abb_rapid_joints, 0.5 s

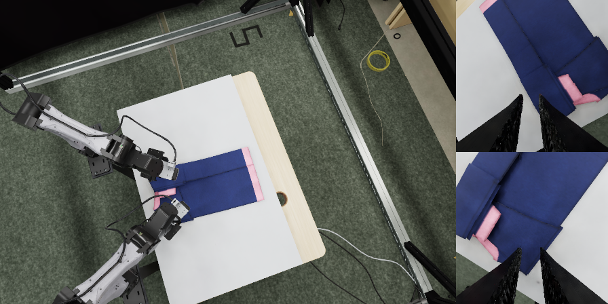R joints 34 72 35 -30 -3 6, 216 -97 50, 29 25 -92, 47 -88 -8, 31. L joints -42 78 49 -36 -11 -2, 252 69 95, 43 -13 -89, -57 -80 -16, 27. Camera 383 -209 1218, 8 23 -97, 94 -33 0
T_ROB_R: MoveAbsJ [34.0,72.4,35.3,-30.2,-2.7,6.4], vmax, fine, tool0;
T_ROB_R: g_MoveTo 30.5;
T_ROB_L: MoveAbsJ [-41.7,78.2,48.9,-36.0,-11.3,-2.3], vmax, fine, tool0;
T_ROB_L: g_MoveTo 26.5;

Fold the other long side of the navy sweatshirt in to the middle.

T_ROB_R: MoveAbsJ [29.9,85.5,54.8,-41.2,5.6,24.8], vmax, fine, tool0;
T_ROB_R: g_MoveTo 30.3;
T_ROB_L: MoveAbsJ [-29.5,64.8,32.2,-18.5,17.5,22.2], vmax, fine, tool0;
